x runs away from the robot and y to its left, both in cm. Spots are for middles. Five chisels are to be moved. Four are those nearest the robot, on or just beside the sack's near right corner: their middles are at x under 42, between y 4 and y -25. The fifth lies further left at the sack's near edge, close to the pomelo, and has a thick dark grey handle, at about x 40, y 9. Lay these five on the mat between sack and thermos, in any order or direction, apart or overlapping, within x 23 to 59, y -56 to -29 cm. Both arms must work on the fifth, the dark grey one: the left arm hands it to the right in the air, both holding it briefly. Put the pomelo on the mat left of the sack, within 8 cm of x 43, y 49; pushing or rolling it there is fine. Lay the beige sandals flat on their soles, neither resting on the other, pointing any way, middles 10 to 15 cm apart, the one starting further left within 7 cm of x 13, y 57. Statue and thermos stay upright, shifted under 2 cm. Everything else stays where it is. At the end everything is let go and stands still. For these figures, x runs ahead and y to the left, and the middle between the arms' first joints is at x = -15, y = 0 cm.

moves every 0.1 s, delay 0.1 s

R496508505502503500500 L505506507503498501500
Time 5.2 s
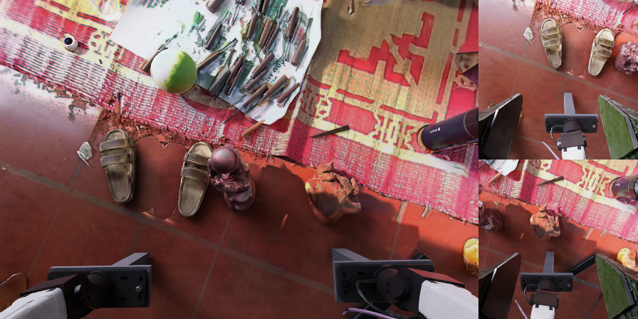C582 R589568276499587550600500502087 L417567273500586551600500501087

R492516511504506500500 L510512515507496502500
R488525517504508501500 L515519523509495502491
R487523522507510501500 L516516528512494503491
R488522527508512501493 L514514533514492503490
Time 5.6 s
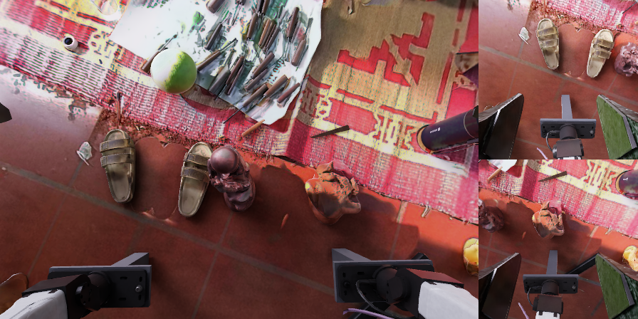C582 R586577278499589546600501500087 L421575276499586550600500501081

R489523528509513501493 L514514536515491502495
R490524529507512501494 L511517536512491502492
R492526528505512501500 L510518534510492502495
R492527529504512501500 L510519535510492502492
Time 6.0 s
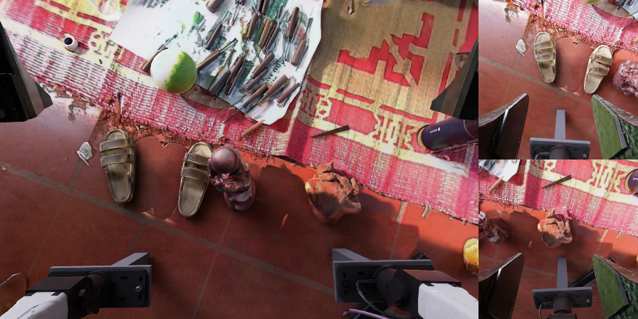C582 R581588283502588547600502492080 L426585284495583555600502506071

R490533530503512501500 L512525536508492502495
R489537529502512501494 L514529537508492502492
R488536529503512501494 L515529537509492502495
R488534529504512501494 L515527537510492502492
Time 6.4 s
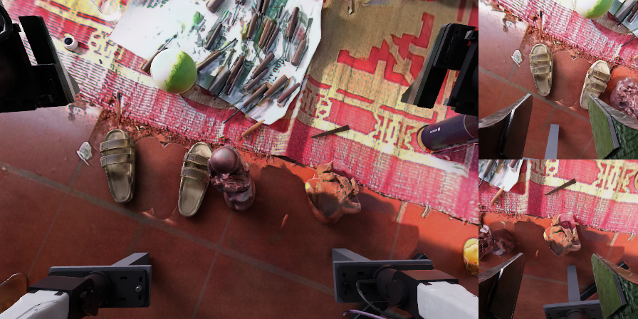C582 R578598289504589545599503484078 L430593292491581558599504510063

R487534530505513501500 L515525538511491502495
R487535529505513501500 L515525539512491502492
R487536529505513501500 L515526538512491502495
R487536529505513501495 L515526538512491502492
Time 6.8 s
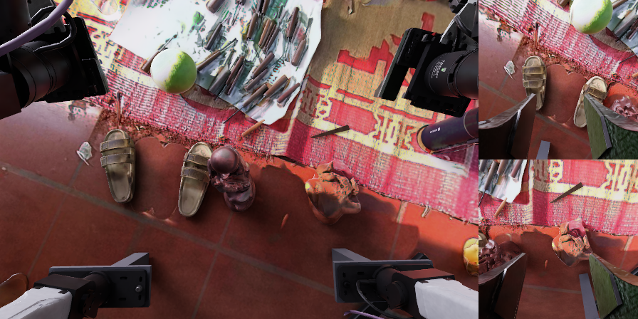C582 R573612296508589545597504475072 L437605301485577563599506516053

R487536529505513501495 L515525538512491502495
R487536529505513501495 L516525538512492502492
R487536528505513501500 L516525536512492502495
R486535530505513501500 L517524538512492502492
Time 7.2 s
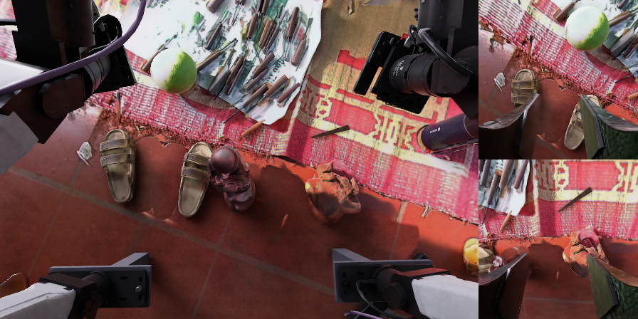C582 R568624303511589545594506466067 L442615311480572567597506522044

R486533532506513502500 L517522539513491501495
R485533532505513502495 L517521539513491501492
R485532532506513502495 L517518540514491501495
R485530533506513502494 L518515541514492501492
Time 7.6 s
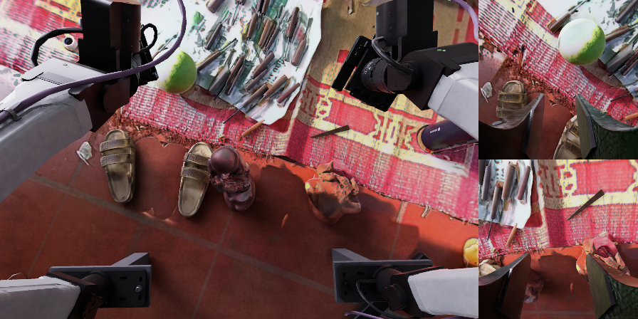C582 R564638309514589543590507457063 L448627319475567570596508527035

R484528535507513502500 L520513544515492501495
R484527537508513502500 L520512544515492501492
R484528535507513501500 L520514542515492501495
R484530533506513501495 L519516540514491501492
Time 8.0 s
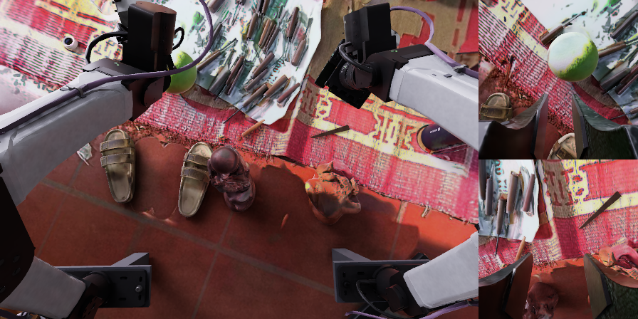C582 R559650316516589543585509449059 L454636329470561573594507533025

R485531532506513501495 L518518539513491501495
R485532531505513501495 L519518539513491501492
R486533530505513501500 L518519537513492501495
R486535528503513501500 L518520536512492501492
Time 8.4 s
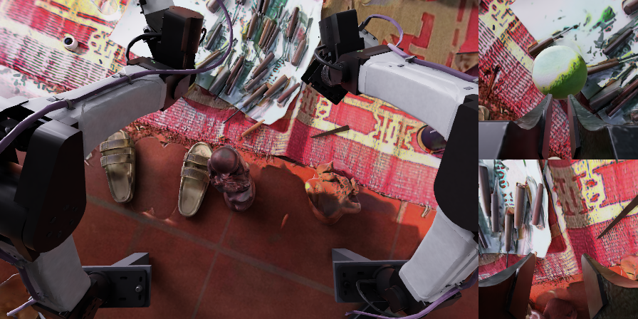C582 R554662323519589542580511441054 L460646339465554576592506538016

R487537524502513501500 L518521535512492501495
R487537523502512501495 L518521535512492501495
R487537522501512501495 L518522534511492502500
R489534520502512501495 L515522529510492502500
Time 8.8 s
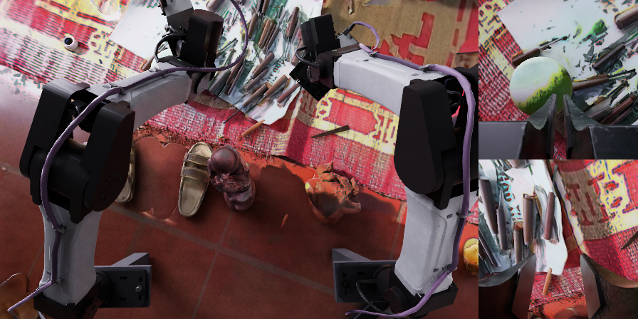C582 R549674330520589541573514433050 L465655349460547578590504543007

R491531516502511500500 L513521525509492502500
R495526509500509499500 L507518516507493502495
R497522507499507499500 L505516513506494501495
R499520504497505498500 L503515508504496501500
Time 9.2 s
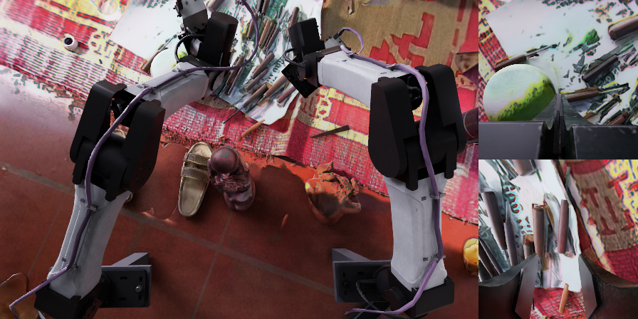C582 R546683336521588542567518428047 L470662357456542579588502548000

R500521500495504497500 L503515507503497501500
R501523497494503496500 L503516505503497501500
R503525493493503495500 L503517504503498501500
R504520490493502495500 L503513503502498501500
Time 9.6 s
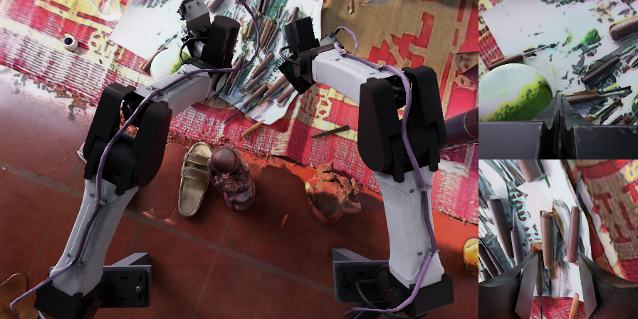C582 R545687340521588542566519427047 L470667359455541579587502549000

R504518489494502496500 L503511502502498501500
R503516490494502496500 L503509503503498500500
R502516493495502496500 L503509502503498500500
R503517492495502496500 L502512501502498501500
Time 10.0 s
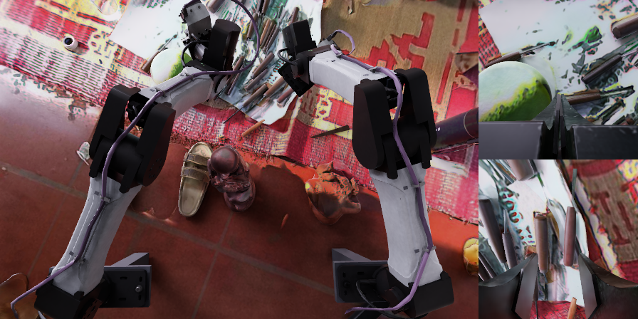C582 R545690340522589539566516426047 L470669359455541579587502549000

R503518490494502496500 L502513501502498501500
R503518489494502496500 L502512502502498500500
R503516491494502496500 L503510501503498500500
R504513490495502496500 L503506502503498500500
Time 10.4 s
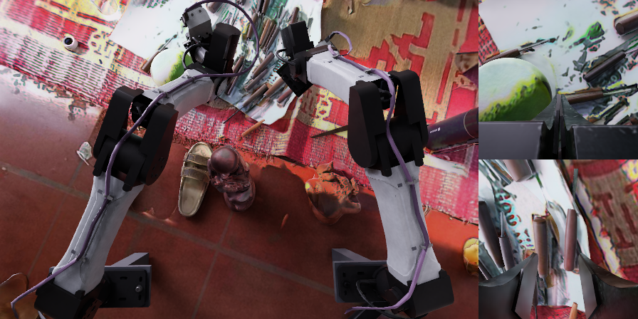C582 R545693340522590538566515426047 L470673359454541579587502549000

R503510490495501496500 L502504502503498500500
R503509490496501496500 L503502502503498500500
R503509490496501496500 L503502502503498500500
R503508490496501496500 L503502502503498500500
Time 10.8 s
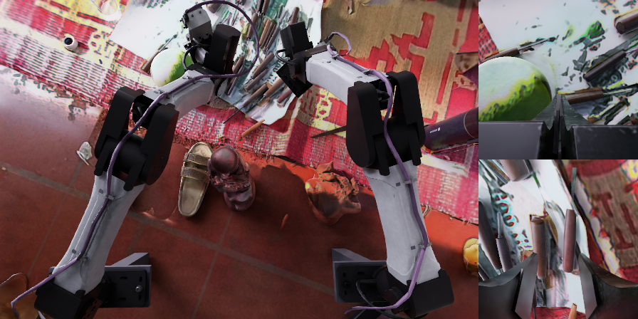C582 R545694340523590537566514426047 L470673359454541579587502549000

R503508491496501496500 L502503501503498501500
R503508491496501496500 L502503501502498501500
R503509491496501496500 L502503501
R503508491496501496500 L502504501
R503509490496501496500 L502505500
R504509490496501496500 L501506499
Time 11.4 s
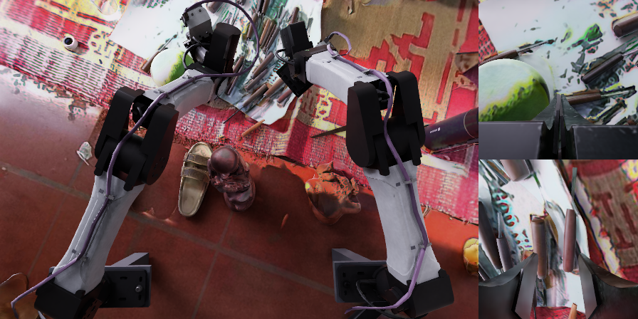C582 R545694340523590537566514426047 L470673360454540579587501549000

R503509491496501496500 L501506498
R503509490496501496500 L501506499
R503509490496501496500 L501506499
R504515488495502496500 L501517498501499502500
R504520486494502495500 L501527498501500503500
R504525485493502494500 L504539499500502502500
R505528483492502493500 L506544500500503501500
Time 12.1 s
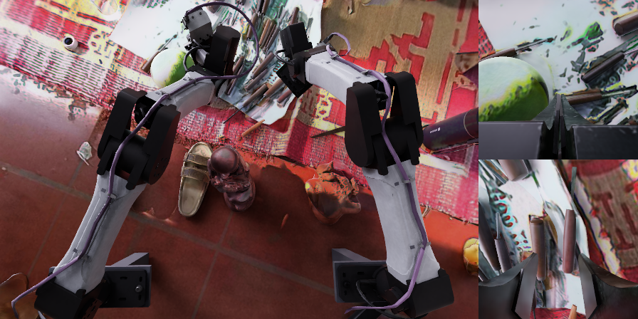C582 R545695340523590536566513426047 L470677359454540580587501549000

R505526483492502493500 L506541501501503501500
R506524484492502493500 L507537502502504501500
R506521486493502494500 L497515505503503500500
R506520487494502494500 L487496506504502498500
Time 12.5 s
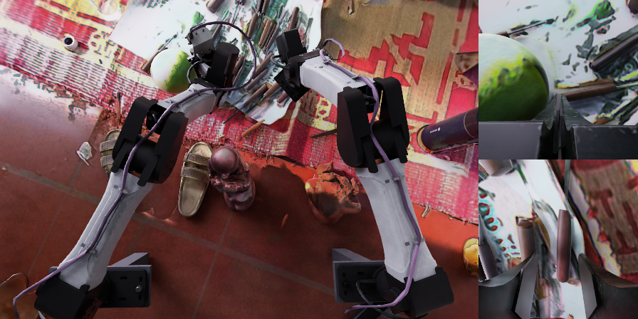C582 R544702338525591533566509425047 L470690358455540580588503548000

R506521486494502495500 L479488503504501498500
R506521487494502495500 L474483500503500498500
R506517487494502495500 L471466507505499498500
R506513487495502495500 L462459508505498499500
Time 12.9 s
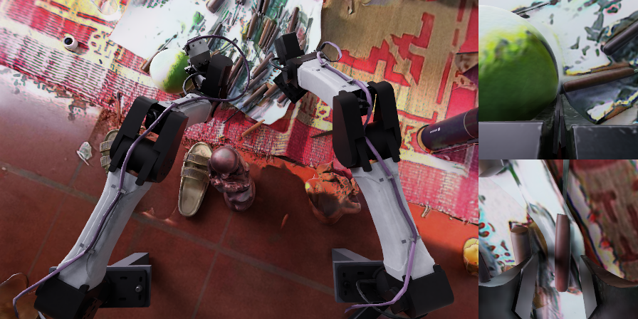C582 R545706338526591531566507425047 L467695354459543581590502544000

R504505491497502497500 L456457507504497500500
R502499498499501499500 L454459506504497501500
R502499497499501499460 L452464502502496502500
R502500497499501499460 L453469499501497502500
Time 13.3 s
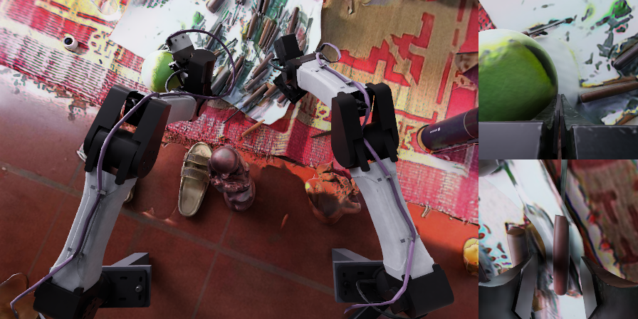C582 R545706338526592531566506425047 L460688353461543581590498544000

R502500496498501499471 L454474495500498502500
R503500495498501498486 L453477492499498503500
R502500495498501498486 L451480490498497504500
R502500496498501498486 L448483488498497504500
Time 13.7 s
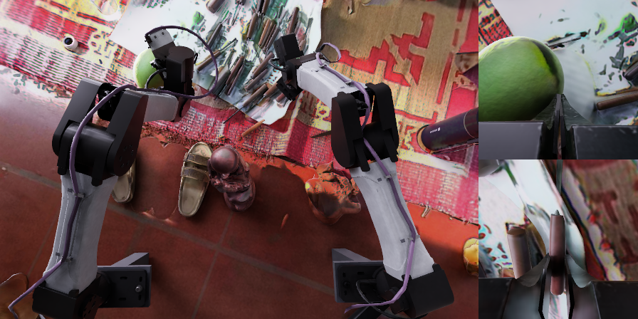C582 R545706338526592531566507425014 L449681351462543582590495544000

R502485499501501498490 L447487487498496505500
R500470502503502498490 L447490486497496505500
R500463504505502498490 L452495487496496505500
R506450510507502499490 L455500483494497505500
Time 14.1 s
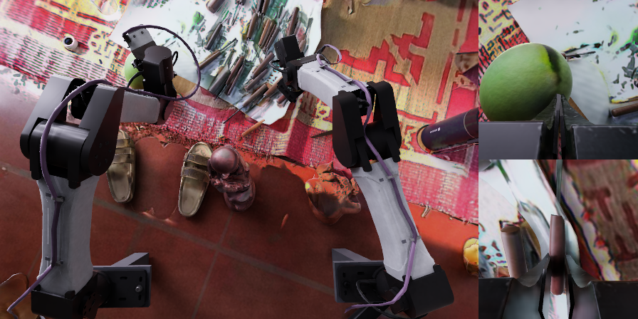C582 R545706336526592529566505425014 L439676349462541583589493545000

R512441516510502499490 L459505479493499504500
R511447518510502499490 L469508481493500504500
R516452520509496500490 L464510478492499504500
R524459516507491500490 L458511475491498504500
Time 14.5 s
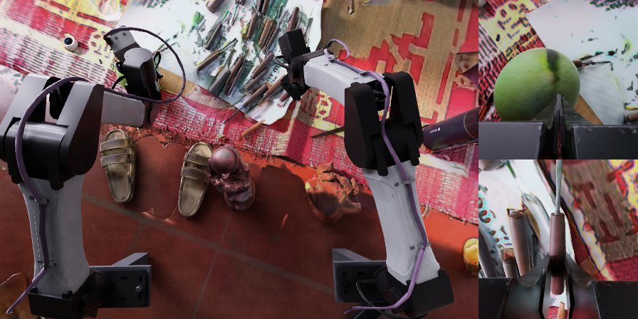C582 R546695335526591532566508425014 L431673347461540583589492545000

R538469510504487498490 L453514470490498504500
R543473512503484498490 L451516468489499504500
R542476516505482498490 L456520468489500503500
R540478516505481498490 L466521469489503501500
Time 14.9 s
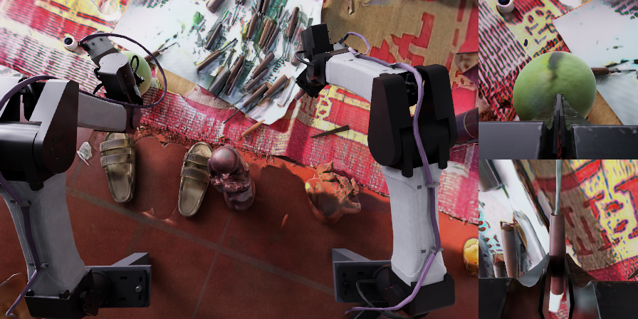C582 R558692335524591534572507431014 L416672342456539581587494550000

R539478516505480498490 L475523470489504501500
R538478517505480498490 L480524472489505500500
R539477517505480497490 L489532472488507499500
R540477516505480497490 L496538472487508498500
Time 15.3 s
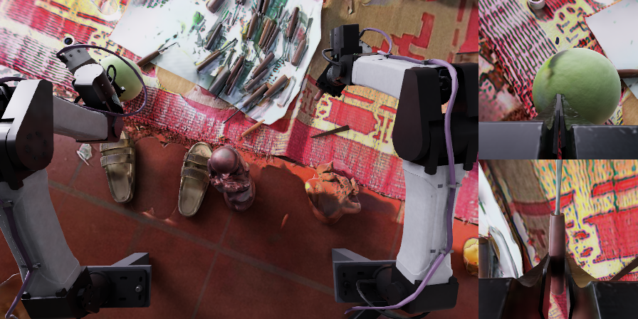C582 R572692335519591537582505443014 L404675334452542577585498553000

R540477516505480497490 L494537473489507498500
R540478515505480497490 L487534474491505499500
R536485513504481497490 L481510480494503499500
R532492510503483498490 L482485489497502500500
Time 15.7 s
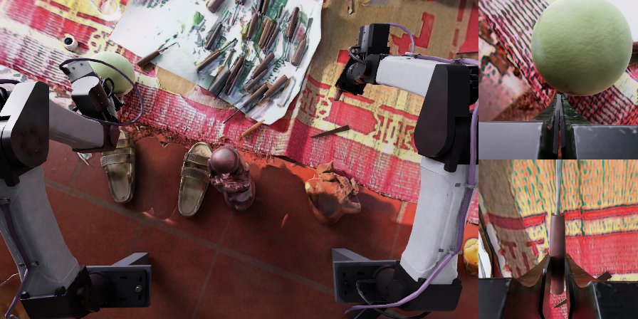C582 R585692336515591539590504457014 L402684326457551575587501549000

R524495508503485498490 L488471499500503500500
R527497504501484499490 L488455505502504500500
R533500501498483499490 L485447506503504500500
R540500500498481499490 L487448500
